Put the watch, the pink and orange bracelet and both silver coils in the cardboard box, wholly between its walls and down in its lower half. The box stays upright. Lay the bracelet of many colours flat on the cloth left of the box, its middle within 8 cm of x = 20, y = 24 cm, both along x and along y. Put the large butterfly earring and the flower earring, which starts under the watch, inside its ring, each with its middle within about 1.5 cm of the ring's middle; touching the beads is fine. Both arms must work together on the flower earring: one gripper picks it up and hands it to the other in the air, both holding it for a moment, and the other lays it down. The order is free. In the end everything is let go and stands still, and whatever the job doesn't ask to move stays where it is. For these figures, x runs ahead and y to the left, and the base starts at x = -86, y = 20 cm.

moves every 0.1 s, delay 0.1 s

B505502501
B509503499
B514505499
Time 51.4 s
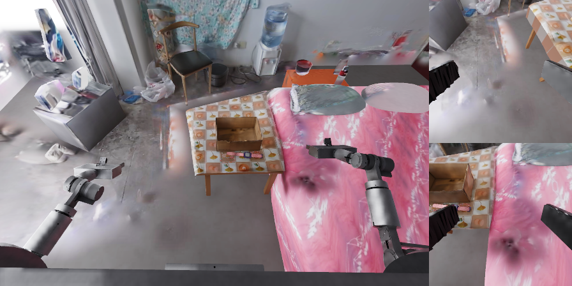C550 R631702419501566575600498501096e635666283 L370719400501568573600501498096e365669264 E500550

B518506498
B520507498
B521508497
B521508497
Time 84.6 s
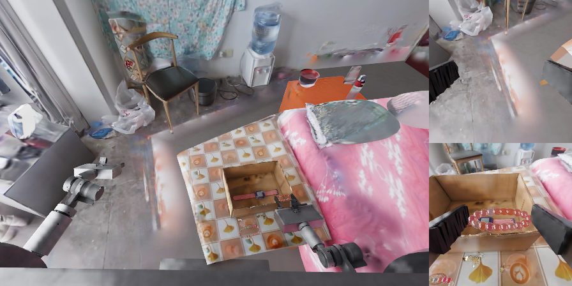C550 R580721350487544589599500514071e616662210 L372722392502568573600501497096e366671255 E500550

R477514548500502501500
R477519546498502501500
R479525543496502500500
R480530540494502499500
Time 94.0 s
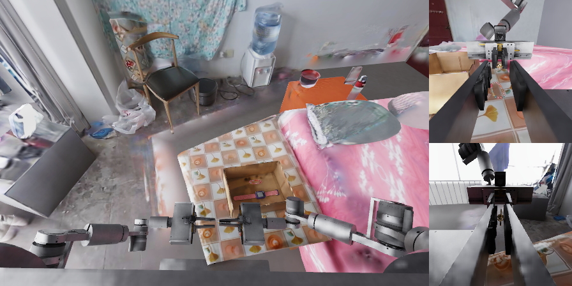C550 R507722319400500501501500600008e634667286 L502723318600501498498499400020e380665285 E500550

hold
L502500500
L504501500
L506501500
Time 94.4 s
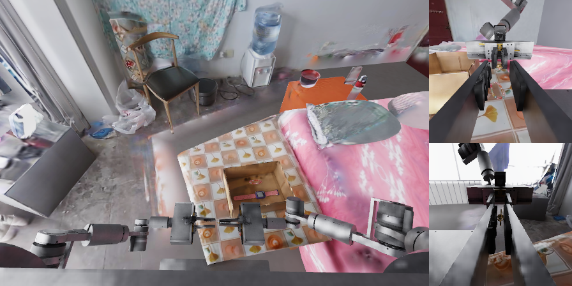C550 R507722319400500501501500600008e634667286 L503723318600501498498499400020e381665285 E500550

L508502501
L507502501
L505501500
L503500500
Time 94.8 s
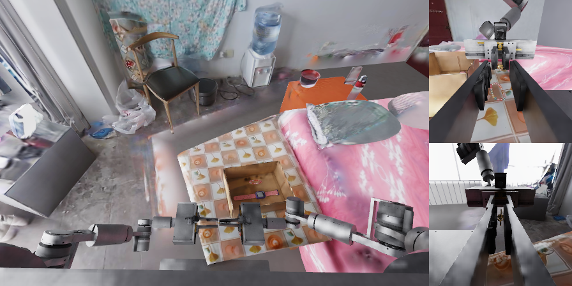C550 R507722319400500501501500600008e634667286 L505724319600501498498499400020e385665285 E500550

L503500500
hold
hold
hold
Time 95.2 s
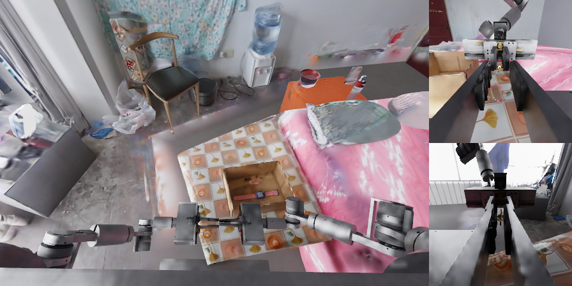C550 R507722319400500501501500600008e634667286 L506724318600501498498499400020e387665285 E500550

hold
L500500500500500500485
L500500500500500500485
hold
hold
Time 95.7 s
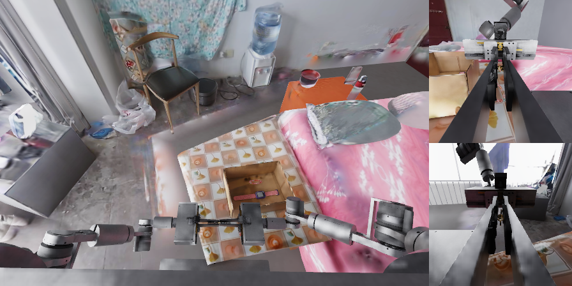C550 R507722319400500501501500600008e634667286 L506724319600501498498499400007e387665285 E500550

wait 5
R500500500500500500516
R500500500500500500517
R510500500500500500505 L496500500
R519501500e512504485 L492500500
